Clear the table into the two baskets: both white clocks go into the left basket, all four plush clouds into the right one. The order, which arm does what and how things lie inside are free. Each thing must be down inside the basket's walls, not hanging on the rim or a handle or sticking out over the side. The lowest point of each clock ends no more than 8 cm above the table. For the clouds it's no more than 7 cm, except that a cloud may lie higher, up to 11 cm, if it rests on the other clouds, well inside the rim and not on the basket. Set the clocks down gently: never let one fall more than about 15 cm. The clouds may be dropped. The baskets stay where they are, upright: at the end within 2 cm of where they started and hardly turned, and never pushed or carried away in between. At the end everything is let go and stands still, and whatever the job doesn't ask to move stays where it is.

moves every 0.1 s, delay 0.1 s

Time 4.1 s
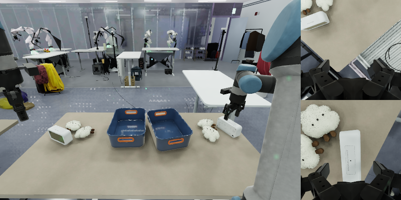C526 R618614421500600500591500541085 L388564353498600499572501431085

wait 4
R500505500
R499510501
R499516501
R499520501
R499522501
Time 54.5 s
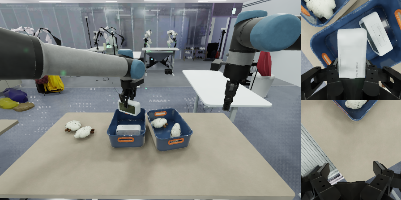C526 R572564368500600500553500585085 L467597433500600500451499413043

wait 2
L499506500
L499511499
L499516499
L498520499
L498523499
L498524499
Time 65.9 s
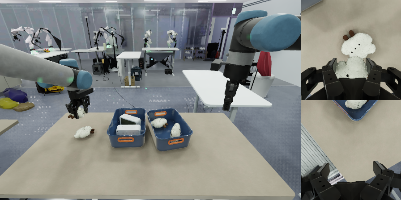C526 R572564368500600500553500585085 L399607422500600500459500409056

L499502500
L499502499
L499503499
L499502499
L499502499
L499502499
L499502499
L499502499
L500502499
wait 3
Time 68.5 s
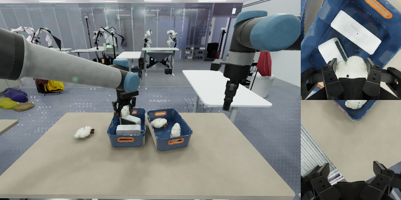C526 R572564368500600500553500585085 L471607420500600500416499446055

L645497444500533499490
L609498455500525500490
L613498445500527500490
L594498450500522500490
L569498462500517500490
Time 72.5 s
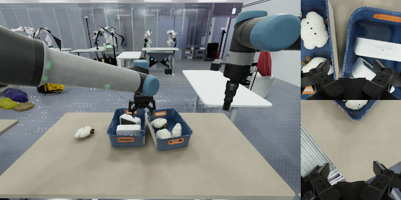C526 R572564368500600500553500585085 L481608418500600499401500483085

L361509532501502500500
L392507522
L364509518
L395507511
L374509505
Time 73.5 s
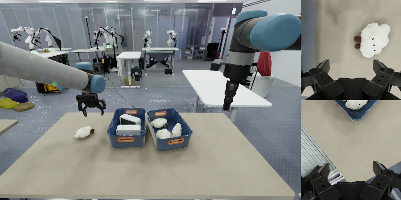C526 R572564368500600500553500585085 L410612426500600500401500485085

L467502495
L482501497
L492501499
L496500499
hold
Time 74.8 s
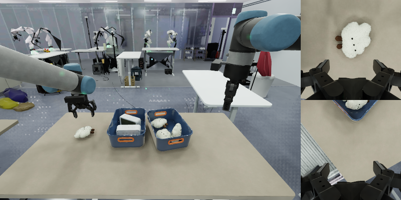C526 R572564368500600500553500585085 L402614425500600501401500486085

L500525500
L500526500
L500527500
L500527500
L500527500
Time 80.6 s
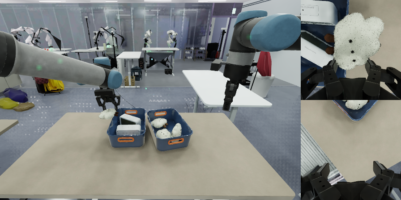C526 R572564368500600500553500585085 L446606434502600505400502494054

L667490512507511495490
L647491508506510496490
L614493503505507496490
L632493492505508496490
L651494480506510494490
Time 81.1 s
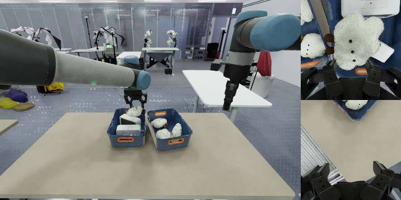C526 R572564368500600500553500585085 L484604437506599510400506503054

L629495481505508495490
L631495474505509495490
L605496474503507496490
L575497480502505497490
L549497486501503498490
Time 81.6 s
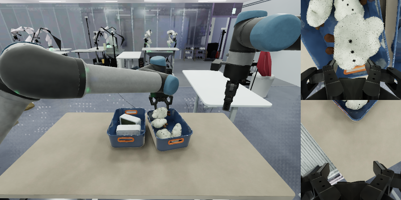C526 R572564368500600500553500585085 L521603430512598514401510512054

L527497492
L514497496
L508498498
L505498499
L503498499
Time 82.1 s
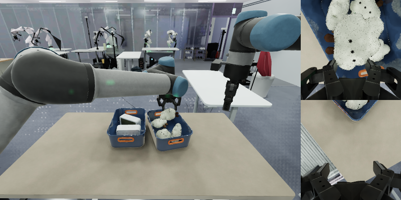C526 R572564368500600500553500585085 L528603428513598514402511514054

L502498499
hold
hold
hold
hold
L499498500500500500531
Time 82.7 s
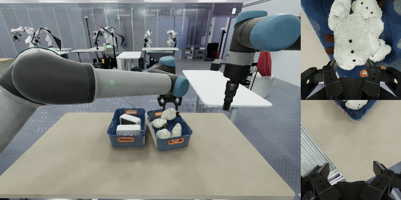C526 R572564368500600500553500585085 L528603428513598514402511514054

L499497500500500500531
L499495500500500500531
L499494501500500500531
L491488496500500500530
L484482492501500500514
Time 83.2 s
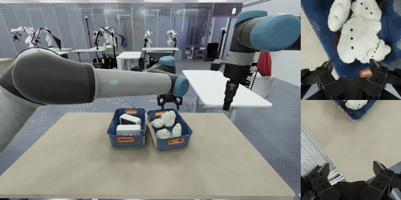C526 R572564368500600500553500585085 L528602428513598514402511514084

L468472484
L454464476
L443457471
L437453467
L441457470
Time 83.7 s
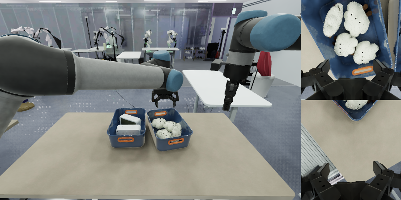C526 R572564368500600500553500585085 L517593422513598514402511514085

L448463473
L463474481
L476484488
L486491493
L492496497
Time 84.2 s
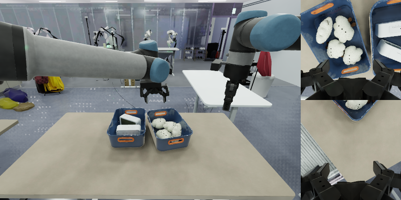C526 R572564368500600500553500585085 L505584416513598515402511514085

L496498499
L498500500
hold
L502502501
L502502501
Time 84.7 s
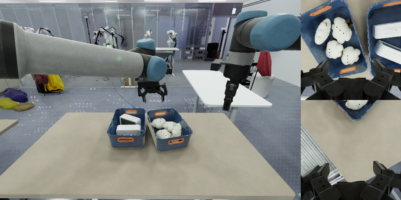C526 R572564368500600500553500585085 L503583415513598515402511514085

L502502501
L502502501
L502501501
L502500501
hold
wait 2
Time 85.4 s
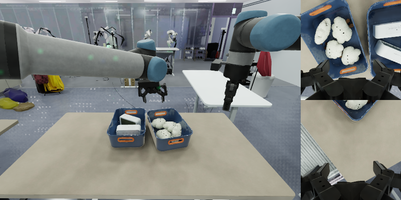C526 R572564368500600500553500585085 L504583415513598515402511514085

hold
hold
hold
hold
hold
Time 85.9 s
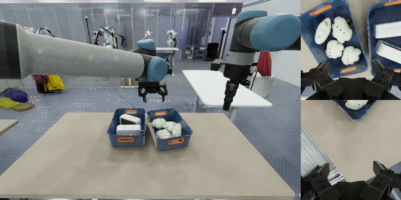C526 R572564368500600500553500585085 L504583415513598515402511514085

hold
hold
hold
hold
hold
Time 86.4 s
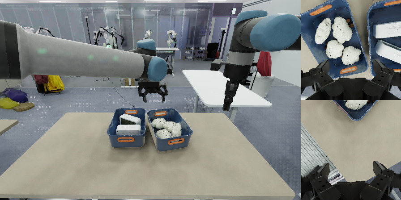C526 R572564368500600500553500585085 L504583415513598515402511514085

hold
hold
hold
hold
hold
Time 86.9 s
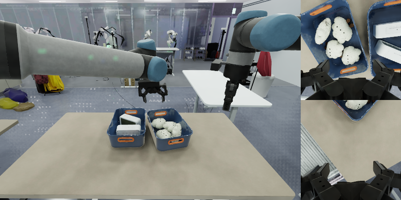C526 R572564368500600500553500585085 L504583415513598515402511514085

done
